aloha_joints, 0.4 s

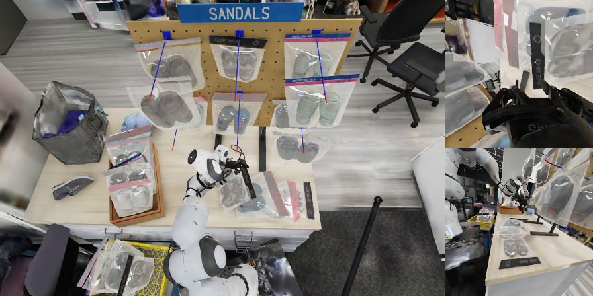R joints -121 -29 105 -117 -19 128 10, 552 -231 183, -9 -67 -74, 17 72 -68, 62. Camera 10 -1 1447, 48 -12 -87, -35 -94 -6
[-2.108, -0.513, 1.839, -2.051, -0.330, 2.241, 0.167, 0.71]

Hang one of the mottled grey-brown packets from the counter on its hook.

[-2.293, -0.587, 2.020, -1.917, -0.223, 2.206, 0.032, 0.72]
